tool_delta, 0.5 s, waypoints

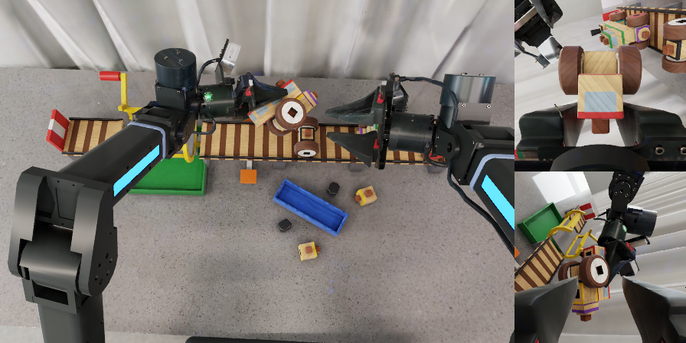R 115 541 267, -93 27 26, -17 -91 37, 46. L 32 592 349, 96 20 21, -25 94 22, 31. Camera 845, -1 94 33, 100 1 0

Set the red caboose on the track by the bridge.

R501500495500500499501 L477537492482505550469
